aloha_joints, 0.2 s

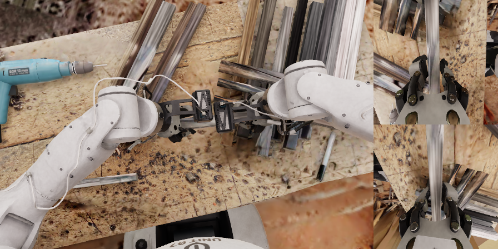R joints 1 -33 -14 -110 -23 -32 51, 356 -155 131, 1 35 -94, 100 0 0, 29. L joints 45 -63 -34 -100 40 -36 -64, 356 -19 129, 0 -57 -82, -100 0 0, 29. Camera 230 3 930, 15 -2 -99, -12 -99 0
[0.786, -1.105, -0.600, -1.737, 0.702, -0.632, -1.112, 0.24, 0.025, -0.575, -0.253, -1.912, -0.399, -0.561, 0.896, 0.24]

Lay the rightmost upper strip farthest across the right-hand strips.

[0.785, -1.105, -0.600, -1.738, 0.702, -0.632, -1.112, 0.00, 0.021, -0.571, -0.255, -1.912, -0.407, -0.563, 0.891, 0.00]
